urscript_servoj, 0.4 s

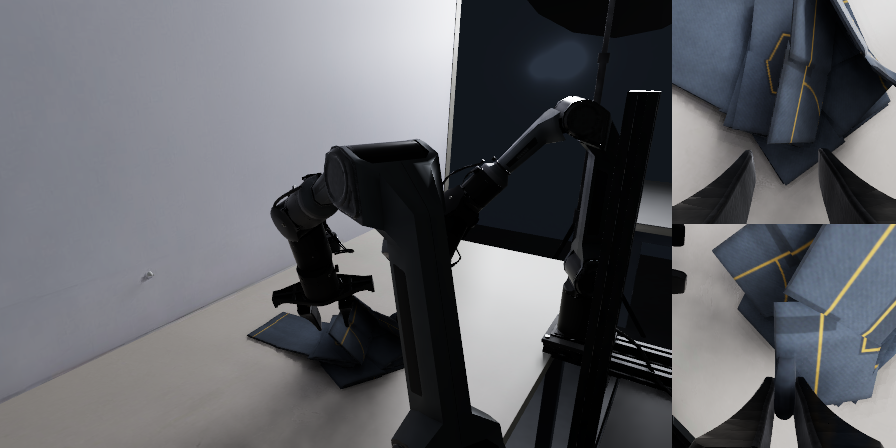R joints 24 93 -39 64 33 -36, 248 -72 85, 14 60 -79, 16 -80 -58, 12. L joints -29 111 -77 -27 50 41, 324 43 108, 4 -41 -91, -83 -53 20, 40. Camera -127 648 513, 56 -77 -30, -81 -59 0
servoj([0.4118, 1.6247, -0.6865, 1.1197, 0.5741, -0.6220]) # right
rq_move(226) # right
servoj([-0.4987, 1.9364, -1.3439, -0.4641, 0.8676, 0.7143]) # left
rq_move(154) # left

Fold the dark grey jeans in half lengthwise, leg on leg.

servoj([0.4036, 1.6385, -0.6830, 1.1256, 0.5856, -0.6349]) # right
rq_move(255) # right
servoj([-0.4982, 1.9439, -1.3479, -0.4692, 0.8860, 0.7106]) # left
rq_move(151) # left
